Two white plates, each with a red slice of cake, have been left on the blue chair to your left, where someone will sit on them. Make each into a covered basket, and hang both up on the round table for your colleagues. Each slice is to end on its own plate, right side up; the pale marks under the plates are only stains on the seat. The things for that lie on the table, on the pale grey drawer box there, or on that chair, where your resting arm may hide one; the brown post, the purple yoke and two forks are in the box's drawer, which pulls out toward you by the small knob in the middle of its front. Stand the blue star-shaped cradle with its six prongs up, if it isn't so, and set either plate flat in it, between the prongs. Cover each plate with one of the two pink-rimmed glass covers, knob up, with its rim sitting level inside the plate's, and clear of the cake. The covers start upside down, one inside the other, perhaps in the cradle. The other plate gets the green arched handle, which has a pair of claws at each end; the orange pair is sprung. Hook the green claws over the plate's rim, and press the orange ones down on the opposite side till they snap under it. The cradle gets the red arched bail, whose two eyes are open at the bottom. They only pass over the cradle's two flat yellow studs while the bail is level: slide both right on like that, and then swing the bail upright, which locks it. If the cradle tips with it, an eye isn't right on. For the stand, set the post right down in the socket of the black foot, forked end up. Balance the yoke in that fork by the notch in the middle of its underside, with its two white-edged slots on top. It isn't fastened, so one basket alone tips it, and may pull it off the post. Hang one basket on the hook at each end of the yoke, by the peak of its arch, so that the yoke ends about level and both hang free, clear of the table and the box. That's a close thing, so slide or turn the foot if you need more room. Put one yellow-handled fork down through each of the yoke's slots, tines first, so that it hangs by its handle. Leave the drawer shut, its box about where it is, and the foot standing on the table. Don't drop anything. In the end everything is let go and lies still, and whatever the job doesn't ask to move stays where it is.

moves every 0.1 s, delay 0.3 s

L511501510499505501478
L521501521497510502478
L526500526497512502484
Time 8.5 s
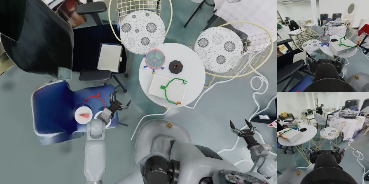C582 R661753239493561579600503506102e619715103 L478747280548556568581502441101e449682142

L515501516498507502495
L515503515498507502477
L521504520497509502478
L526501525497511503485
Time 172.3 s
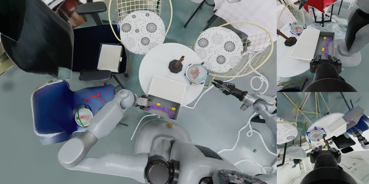C582 R621742300428541557430456443031e704669182 L521765263552585494483503402035e431661206

R520494476493512503500 L501503499
R518496478494510502500
R515495478495509503500
R517496478494510503500
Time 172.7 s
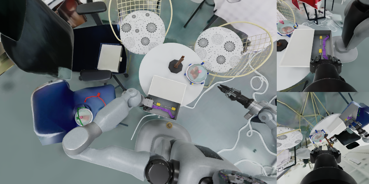C582 R630739291436543564425448460031e705665168 L525771260546588487472501404035e433661216

R517497478494509502500
R507498487497504501500
R506498490498504501500
R508498490497505501500
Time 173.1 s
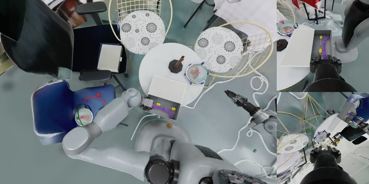C582 R639737283445546570422442476031e703660155 L525771260546588487472501404035e433661216

R508499489497505501500
R506498491498504501500
R505498493498503501500
R504500494
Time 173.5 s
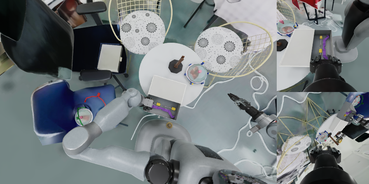C582 R642736279449548572421440484031e702657148 L525771260546588487472501404035e433661216

R503499496499502500500
R503499496
R502499495499502501500e499493497
R503499495e498492497
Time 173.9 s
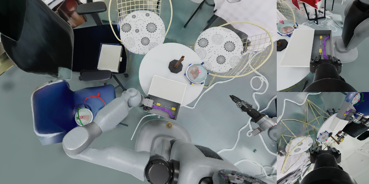C582 R645736276452549573421439489031e701656144 L525771260546588487472501404035e433661216

R501501496
hold
hold
hold
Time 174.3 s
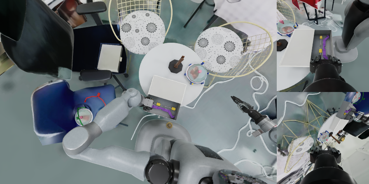C582 R646735275454550573421439492031e700654142 L525771260546588487472501404035e433661216

hold
L506512498500500499500
L512523497500501498500
L510522494
L507517497
L504509499500500499465
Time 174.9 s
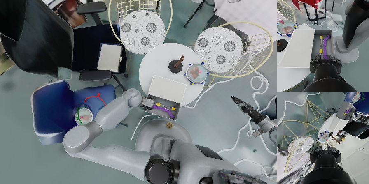C582 R646735274453550573422439492031e700654142 L527774260547587487471502404035e434662218

L501502499500500500465
L499500501500499500476
L499500501500499500481
L499500501500500500481
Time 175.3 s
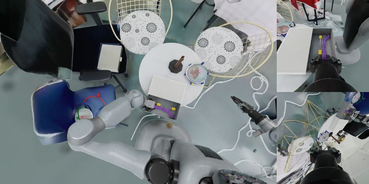C582 R646735274453550573422439492031e700654142 L530780259548586487470502404024e436663224

L498500500500500500481
L498494500
L499487500
L500474501
L501464501
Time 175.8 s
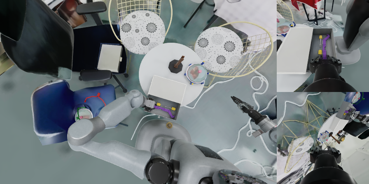C582 R646735274453550573422439492031e700654142 L530780259549586487471502404019e436663224

L502461501
L502461501
L501476501
L501492501
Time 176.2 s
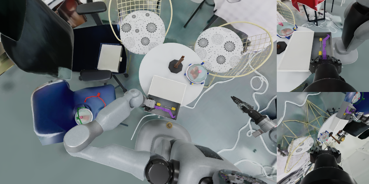C582 R646735274453550573422439492031e700654142 L529769259548587486471501404019e434661217

hold
hold
hold
L502493512507500498490
